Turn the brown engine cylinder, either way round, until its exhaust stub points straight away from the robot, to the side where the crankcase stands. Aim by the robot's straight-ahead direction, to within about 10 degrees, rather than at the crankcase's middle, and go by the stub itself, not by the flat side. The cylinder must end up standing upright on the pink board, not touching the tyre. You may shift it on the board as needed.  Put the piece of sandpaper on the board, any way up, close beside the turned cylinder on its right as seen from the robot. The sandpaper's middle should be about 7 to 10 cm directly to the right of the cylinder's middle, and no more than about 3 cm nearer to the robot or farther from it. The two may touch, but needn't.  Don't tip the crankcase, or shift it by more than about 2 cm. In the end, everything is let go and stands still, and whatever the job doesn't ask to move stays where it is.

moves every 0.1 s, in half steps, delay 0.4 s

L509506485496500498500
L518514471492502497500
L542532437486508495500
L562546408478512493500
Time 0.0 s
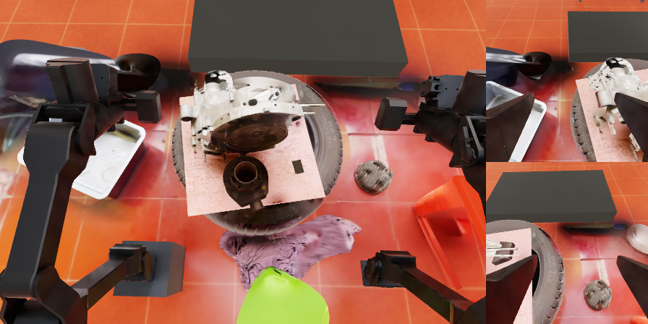C569 R594628338500565576600502498086 L438628341503564577600500497086

L579554399474518494500
L583554403476522496500
L590556412478530501500
L595558420476534502500
L605558435478534507500
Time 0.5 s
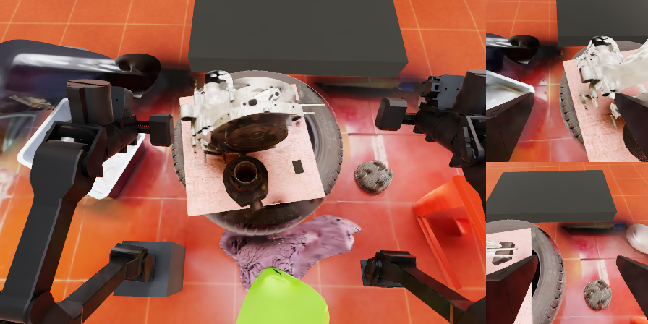C569 R594628338500565576600502498086 L448635327510572568599495490086

L610558443479534509500
L617558460481530511500
L618556474483524513500
L607546491487514513500
L592540502489508511500
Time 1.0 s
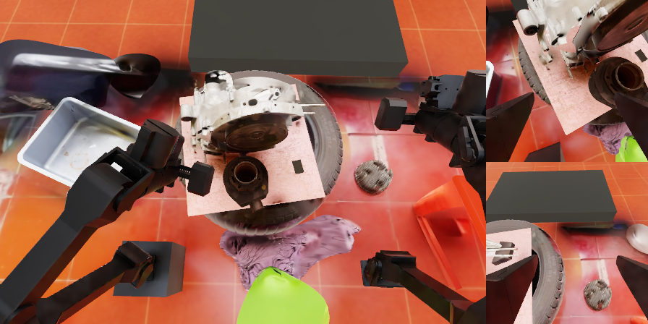C569 R594628338500565576600502498086 L472648306524585548594493466086

L560526508493502508500
L540514507
L516506503
L506500500
hold
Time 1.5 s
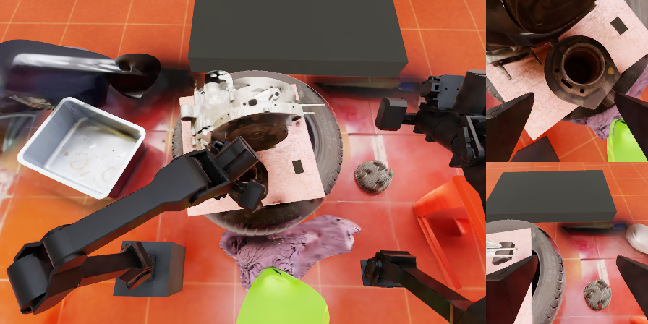C569 R594628338500565576600502498086 L497661302521592533588497453086

hold
L503498508
L507498516500500502500
L512502527500502502500
L518504535502504502500
L516516529502506502500
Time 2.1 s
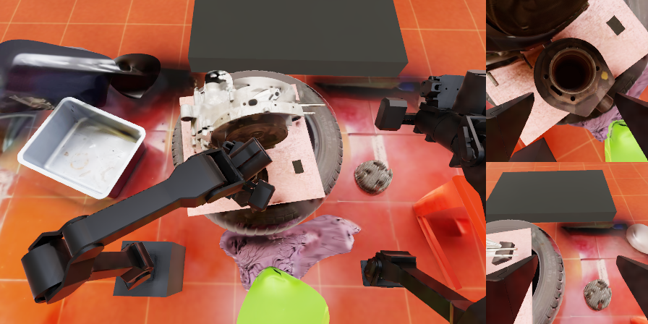C569 R594628338500565576600502498086 L501662303520593532588498453086

L513530521502506502500
L507532513
L504528506
L502518504
L502516502
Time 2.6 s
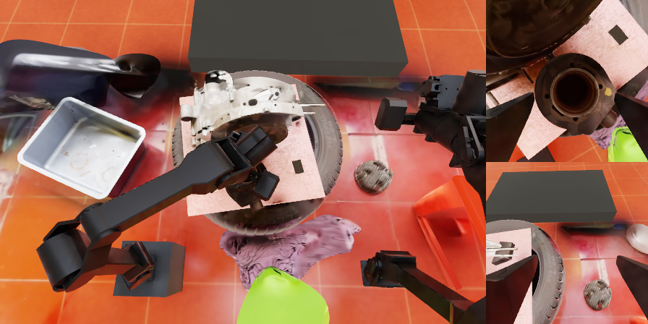C569 R594628338500565576600502498086 L504664310519593533587500451086

L502510502500500500460
L502508500500500500460
L500504500500500500471
L500504498498500500485
L500504498498502500486
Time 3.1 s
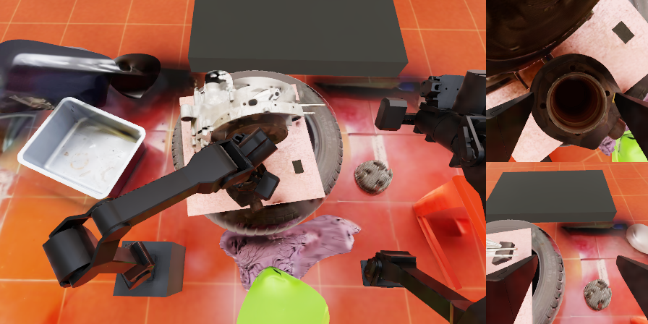C569 R594628338500565576600502498086 L504669311519593533587500450079

L500502498500502500486
L498494500
L500488500
L502488498500492500490
L504488496500484500490
L508488495500464498490
L513490491500448496490
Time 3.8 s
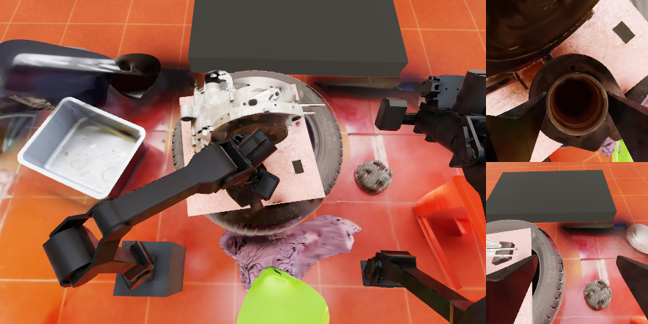C569 R594628338500565576600502498086 L504670311519593533587500450057

L517492489502440496490
L517492491502438496490
L517488489502440496490
L517490489502440496490
L515492489502440498490
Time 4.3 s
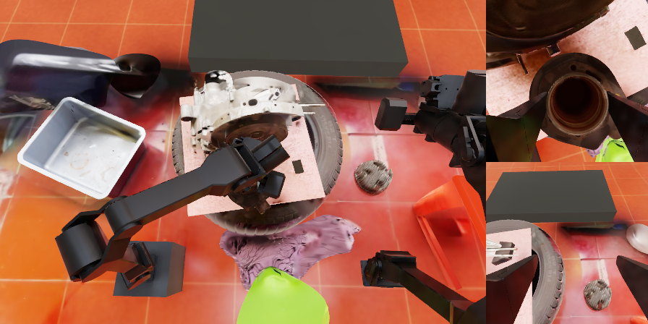C569 R594628338500565576600502498086 L505670308508594534597501475057

L513490491502440498490
L512490495504438496490
L508492495502440496490
L504490498502456498490
L500492502502472498490
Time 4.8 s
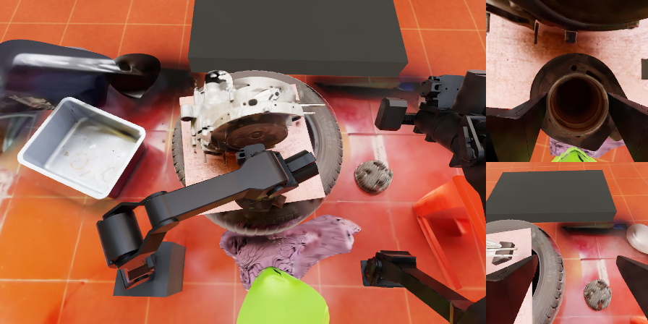C569 R594628338500565576600502498086 L509670305490593535598503521057

L500496504504488498529
L500502502504496498529
L500498504502500500523
hold
hold
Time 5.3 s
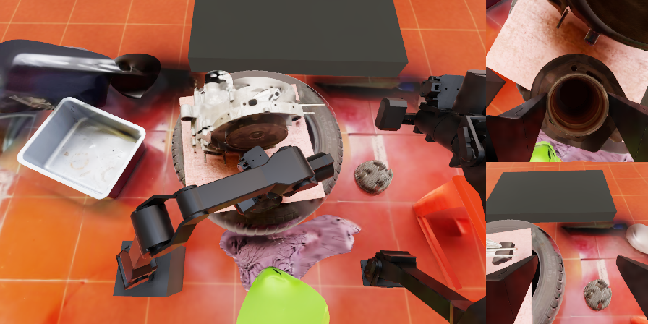C569 R594628338500565576600502498086 L511670304476593529579502561060

hold
hold
L500500500500514500500
L500502498500528500500
L502500498502552500500
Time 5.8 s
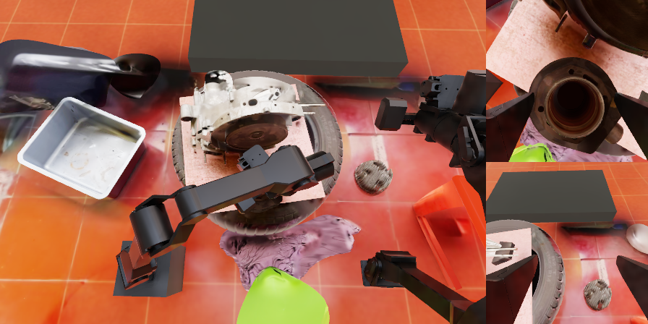C569 R594628338500565576600502498086 L511669305476592531579500562086

L506500498502572500500
L504500498502582502500
L504500498502584502500
L502500498502582502500
L502502498502580502500
L502506498502582502500
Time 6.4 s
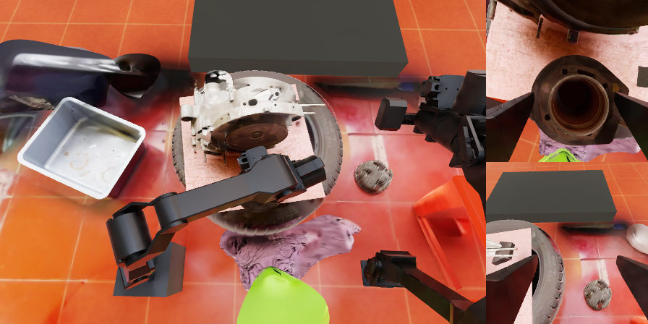C569 R594628338500565576600502498086 L511669304487592536594501533086

L504504498502582502500
L504502498502582502500
L502502498502582502500
L500500498500560500500
L500500498500538500500
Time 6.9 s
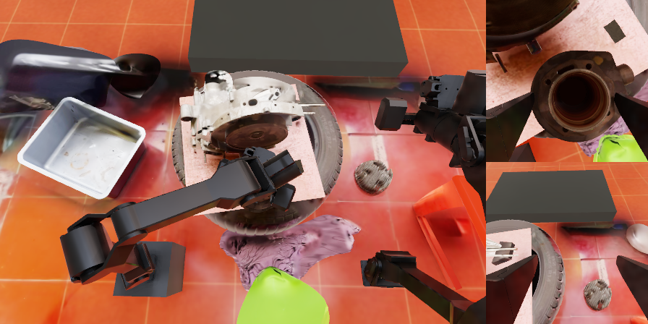C569 R594628338500565576600502498086 L512670304516593534590500456086

L500502500500516500460
L500502500500506500460
L500500500500500500471
L498492502502500498485
L498498502500500500486
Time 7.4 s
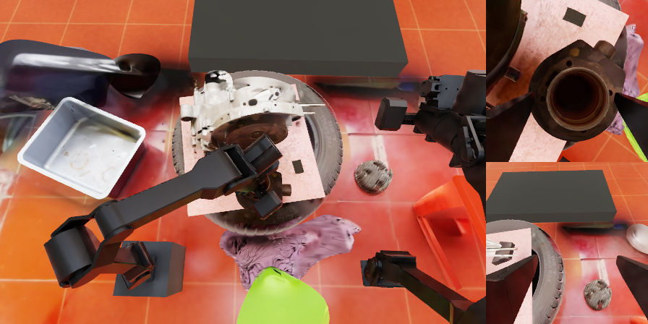C569 R594628338500565576600502498086 L512671304531593521557500418079

L498498502500498500486
hold
L500492500
L500484500
L500484502500492500490
L500486502500482500490
L502486506502462496490
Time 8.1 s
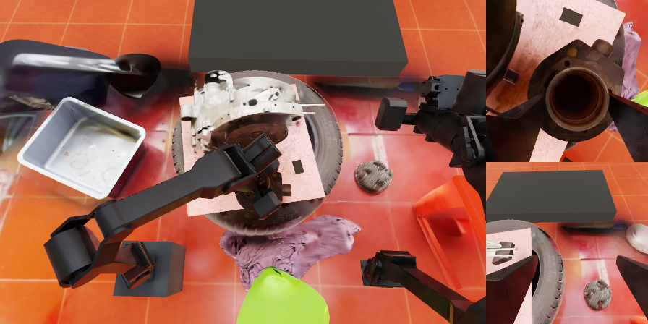C569 R594628338500565576600502498086 L512671303532593520555499416058

L501488508502446496490
L501486510502438496490
L501488510502438496490
L501488510504438496490
L501488512504438496490
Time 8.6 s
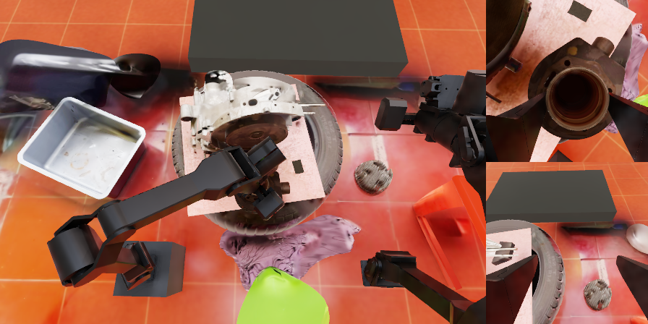C569 R594628338500565576600502498086 L511671302525594523568500427057

L501488512504438496490
L501486512504438494490
L499486512504438494490
L499488512504438496490
L499488510502438496490
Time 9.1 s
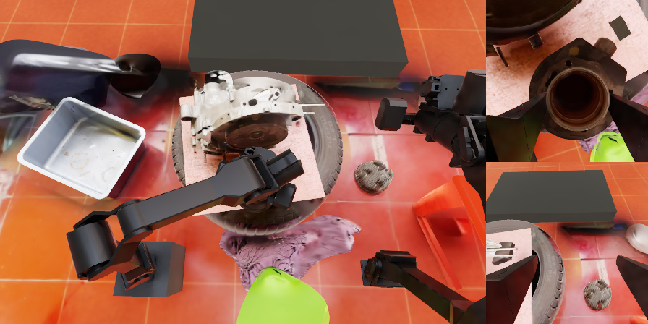C569 R594628338500565576600502498086 L511671303508594533596502472057

L497488508502438496490
L499488508504440496490
L500488506504440498490
L498488506504454498490
L498488506504470498490
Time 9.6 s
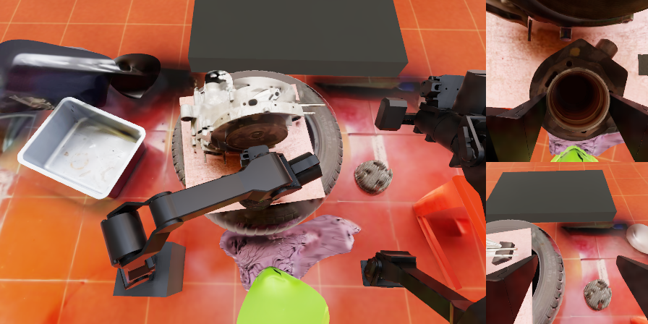C569 R594628338500565576600502498086 L511671304489593534597503525057

L500494506502488498530
L502498504502496496529
L500496504504498498522
hold
hold
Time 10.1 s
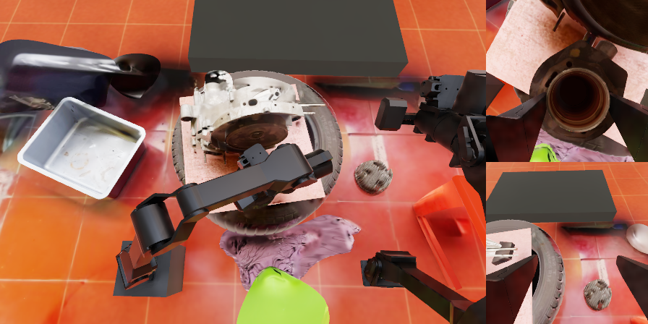C569 R594628338500565576600502498086 L511670305476593529580502560060

hold
hold
hold
R490512495500496500493 L502490498500502500500
R478524493498492500493 L502484496
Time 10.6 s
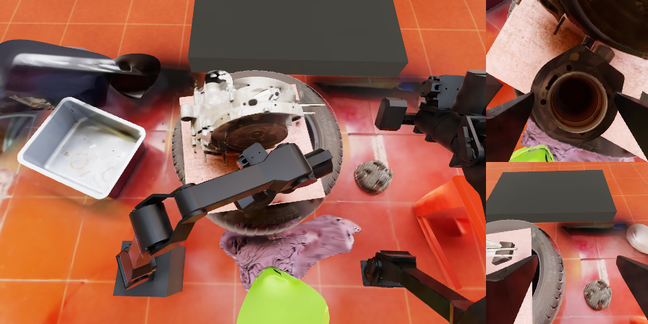C569 R594628338500565576600502498086 L511669306476592531580501560086

R451556483496482500490 L505464486500506498500
R431576475494474498500 L503450478500508498500
R424592473494470498491 L494444476494530498500
R426592473494468498500 L484444473486552497500
R426594471494468498490 L467454478486566495500
R426592471494470498500 L457462483489570491500
R428592473496470498492 L447472488495568492500
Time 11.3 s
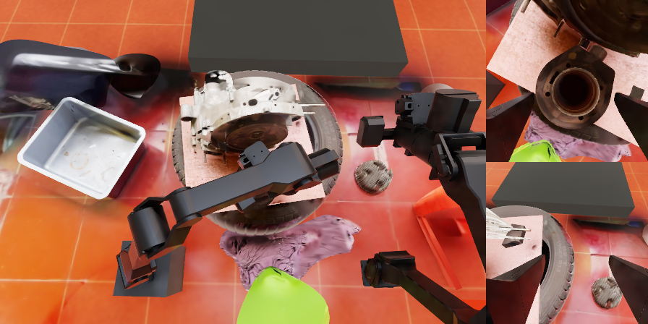C569 R583640334490567573599502512070 L511661303479592532583500556086

R429594475496470498500 L445478490499568492500
R430598473494470498500 L440482494505566492500
R434598474494470498500 L440486496509564493500
R441584478496474498500 L440488500516562493500
R451572481496478498500 L440488504522558493500
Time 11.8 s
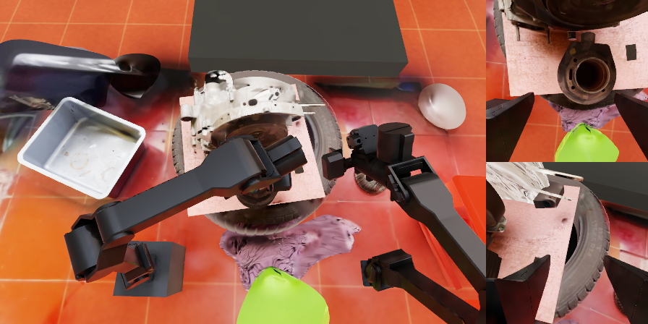C569 R565663326472571565593502538055 L502651299502596528600497503086

R467548488498486498500 L444490504526554496500
R481532491500492498500 L448492503526546496500
R492514497 L464494502520532497500
R498506500 L476498500514520499500
L490500499506508500500
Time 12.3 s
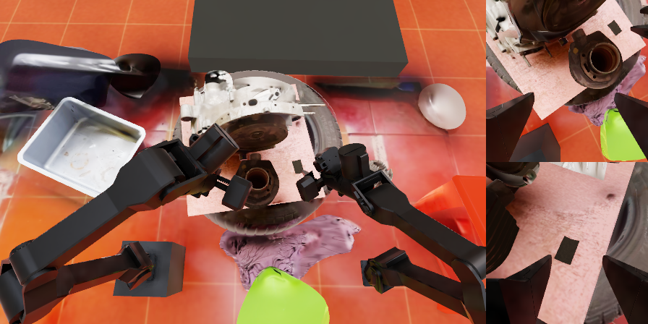C569 R551684320460574555582502557055 L487647299525592531587493451086

hold
hold
hold
hold
R498504504
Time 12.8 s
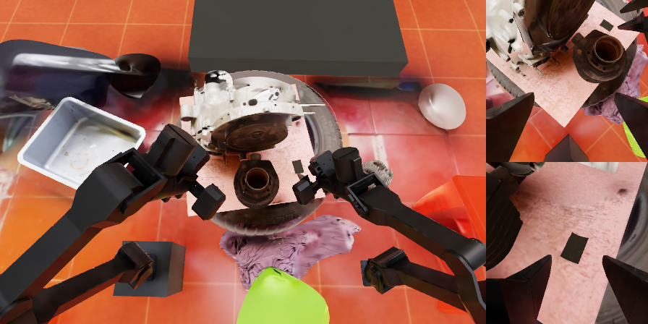C569 R549687320459574554581502559055 L479646299534587537575499434086

R493512508
R491518517
R486524523
R487522521
R489520517
R491514513
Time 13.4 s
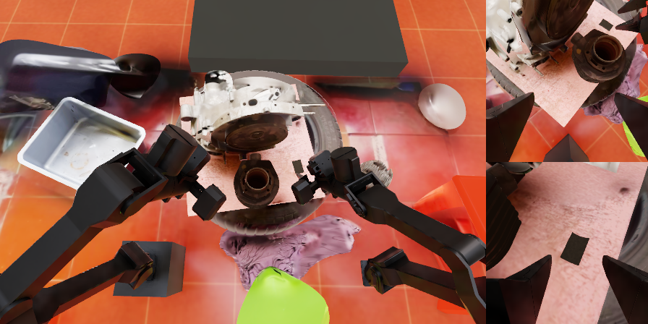C569 R548688321459574553581502559055 L480646299534587537575499434086

R493510512
R495508508
R495504508
R496502506500500500462
R496502504500500500462
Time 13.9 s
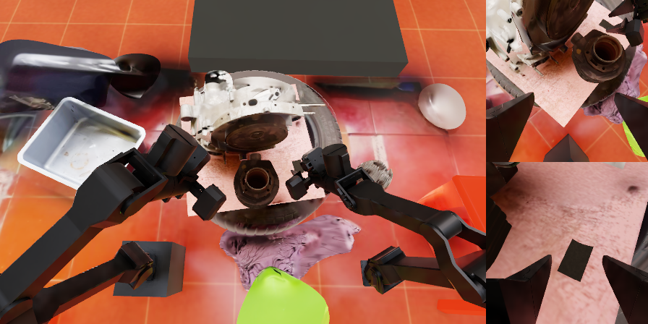C569 R546693325459574554580501559055 L480646299534587537575499434086

R498502502500500500477
R500502502500500500494
R500500502500500500494
R500500500500500500494
R500500500500500500504
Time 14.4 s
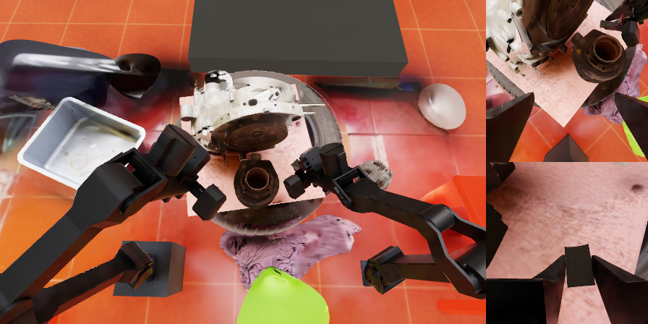C569 R545695326459574553580501560024 L480646299534587536575499434086

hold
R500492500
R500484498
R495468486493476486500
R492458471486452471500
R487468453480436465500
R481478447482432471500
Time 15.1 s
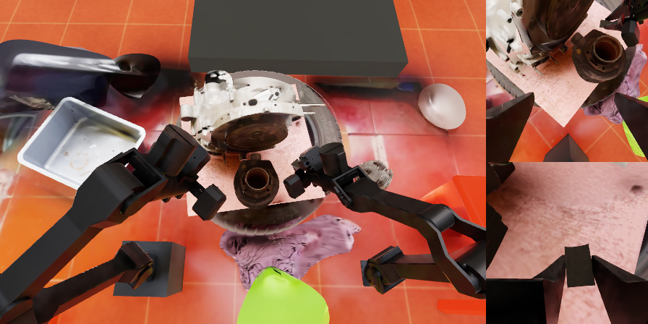C569 R545694326459574553580501559024 L480646299534587536575499434086

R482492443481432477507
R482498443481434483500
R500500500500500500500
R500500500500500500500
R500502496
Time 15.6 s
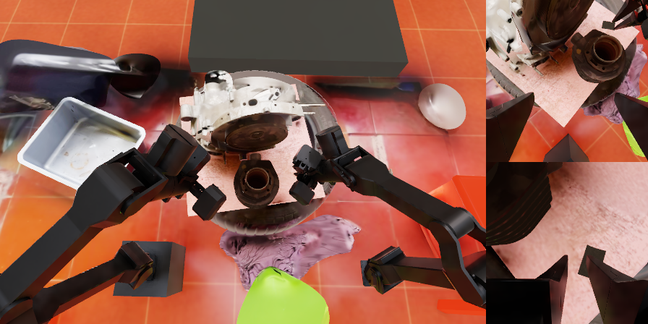C569 R542687317459588524547498588019 L480646299534587536575499434086

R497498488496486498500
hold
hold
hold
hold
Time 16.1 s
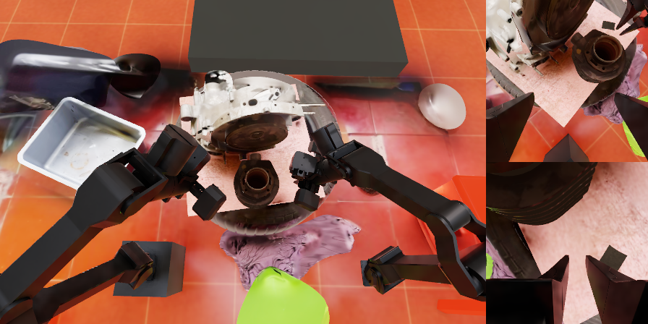C569 R541687312460591511529501596018 L480646299534587536575499434086

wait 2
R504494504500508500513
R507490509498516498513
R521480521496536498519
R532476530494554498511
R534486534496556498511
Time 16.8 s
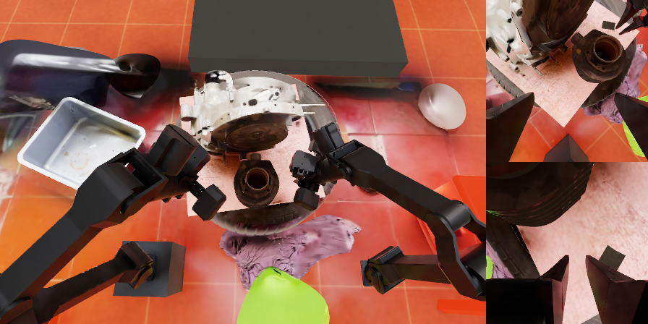C569 R541687313460591512531501595022 L480646299534587536575499434086

R530500530498548500500
R521506519498532500500
R513510511498520500500
R506506504500508500500
R502504500
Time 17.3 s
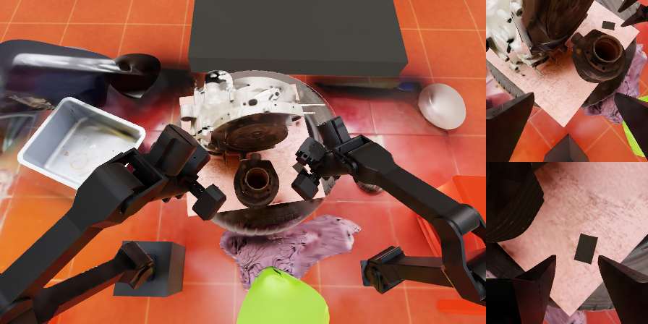C569 R547683319468592522562502578047 L480646299534587536575499434086

hold
hold
hold
R500508502
R498514506498502500500
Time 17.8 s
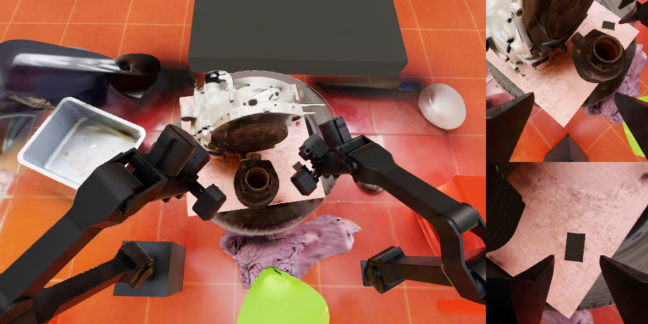C569 R549684321472592526571502570049 L480646299534587536575499434086

R493528510
R489536511
R489534511
R493530510
R495522508
R496516506
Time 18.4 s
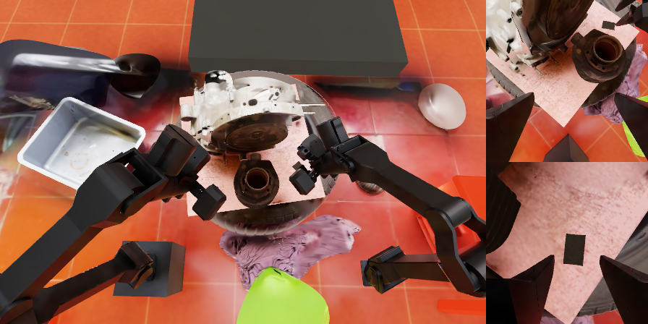C569 R548688322472593525572503570049 L480646299534587536575499434086

R498510504
R498510502
R498506502500500500468
R500506502500502500468
R500504502500500500482
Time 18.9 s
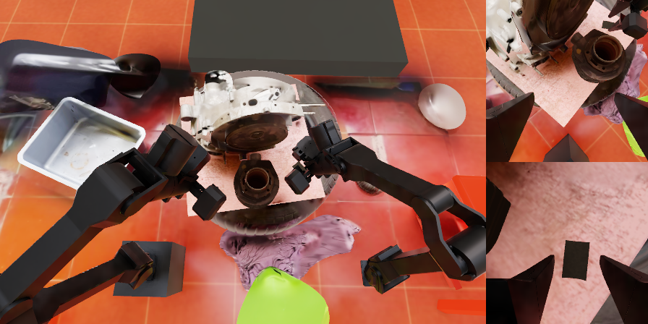C569 R547694324472593525572503570049 L480646299534587536575499434086

R500502502500500500495
R500502500498500500494
R500502500498500500494
R502500500500500500504
hold
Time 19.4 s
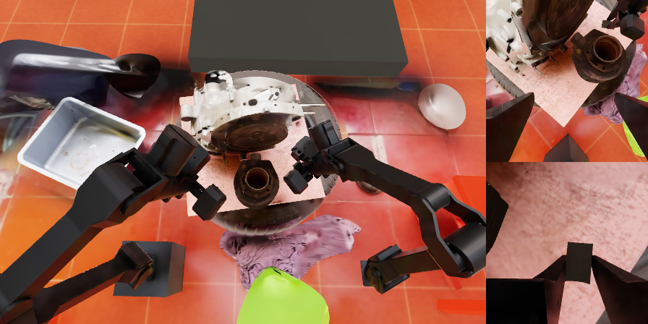C569 R546695324471592526572503570024 L480646299534587536575499434086

hold
hold
hold
R496500494500496500500
R493496486500492500500
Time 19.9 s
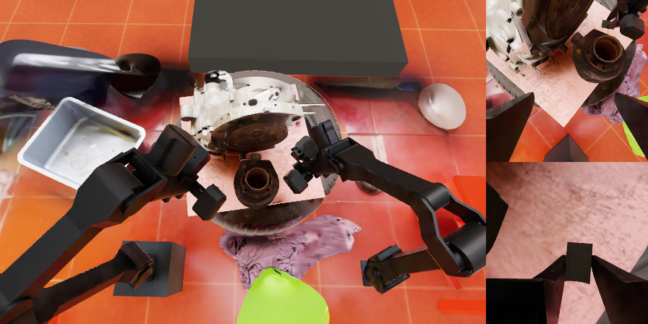C569 R546695324471592525572503569024 L480646299534587536575499434086

R484496465498460496500
R475496450496428494500
R472496446498414500500
R471496448500418504500
R478496462502442504500
R485496477504462504500
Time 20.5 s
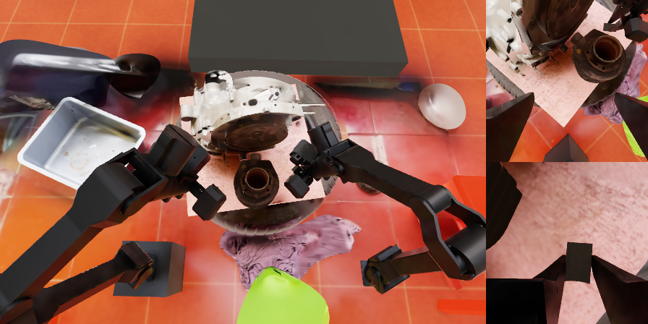C569 R545695320469593519559503581024 L480646299534587536575499434086

R492496493502484504500
R498496500
R500496502
R498496504
R498496504
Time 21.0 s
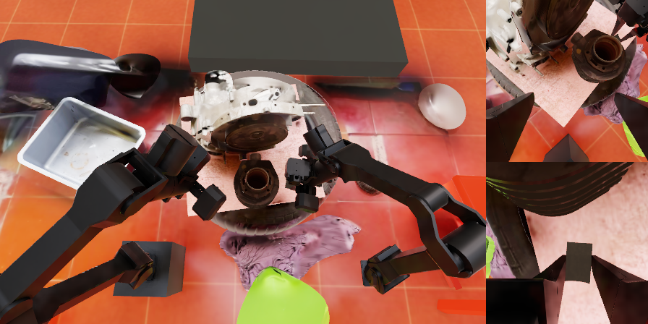C569 R539694310461592499510505599024 L480646299534587536575499434086

R498496502
R500498500
hold
hold
hold
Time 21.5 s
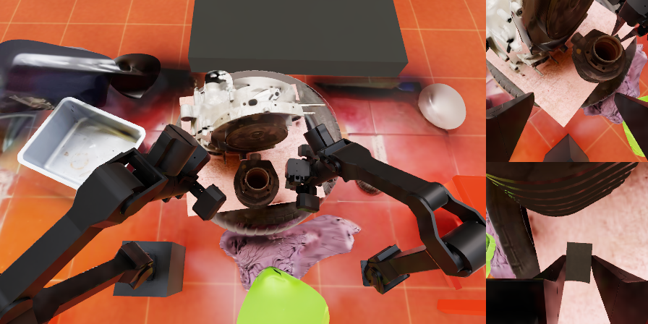C569 R539694310460592498509506599024 L480646299534587536575499434086

R494500498
R488500495
R479500489
R473500486
R475502486
R483502491
R488502493
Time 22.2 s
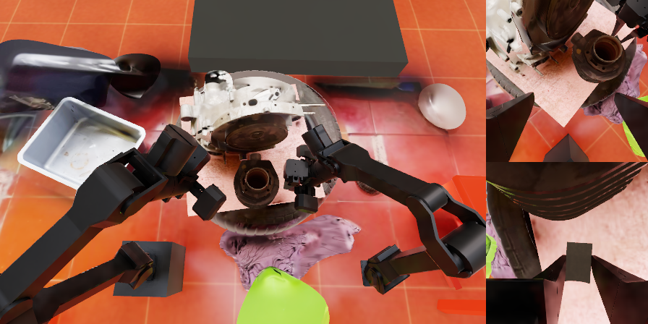C569 R537694309460592498509506599024 L480646299534587536575499434086

R492500495
R494500498500502500515
R494500498500500500515
R498500498502500500510
hold
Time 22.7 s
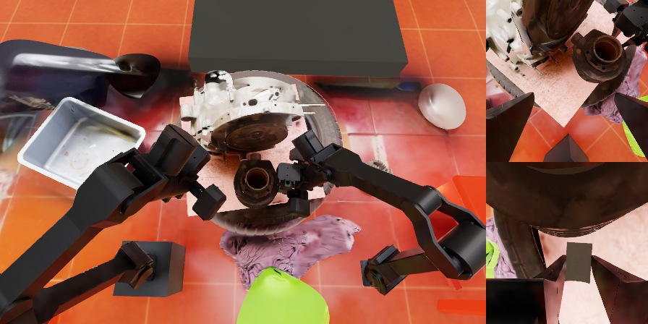C569 R533694307460592499509505599024 L480646299534587536575499434086

hold
hold
hold
hold
R508488501500502498500
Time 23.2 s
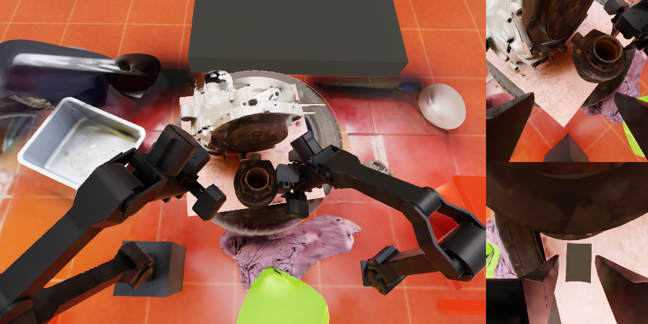C569 R532694306460592499509505599039 L480646299534587536575499434086

R518476499500504498500
R547452493502512496513
R571436489504518494513
R587432486504524494523
R589434486502526494515
R565454490502520496524
R542470495502514498514
